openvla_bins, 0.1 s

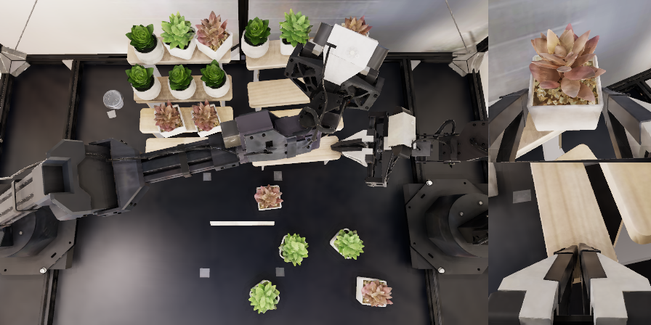R 205 -33 667, -86 -1 50, 13 -97 22, 0. L 180 -203 532, 42 -75 50, 90 43 -12, 51. Camera 713, 0 -21 -98

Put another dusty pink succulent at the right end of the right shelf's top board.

128 128 128 128 128 128 0 128 127 128 128 128 128 125
